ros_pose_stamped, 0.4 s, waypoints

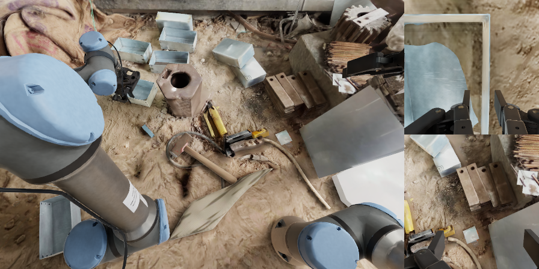R 372 -358 419, 48 2 -88, 1 -100 -1, 87. L 559 351 46, 0 0 -100, -96 27 0, 30. Camera 71 -2 761, 40 2 -92, 1 -100 -2
right_pose: {position: {x: 0.3718, y: -0.3580, z: 0.4191}, orientation: {x: -0.968, y: -0.003, z: -0.249, w: 0.008}}
right_gripper: {position: 0.0872}
left_pose: {position: {x: 0.5594, y: 0.3510, z: 0.0464}, orientation: {x: 0.605, y: -0.797, z: 0.001, w: 0.001}}
left_gripper: {position: 0.0297}

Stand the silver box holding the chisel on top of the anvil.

left_pose: {position: {x: 0.5768, y: 0.3365, z: 0.1149}, orientation: {x: 0.610, y: -0.792, z: 0.001, w: 0.001}}
left_gripper: {position: 0.0310}
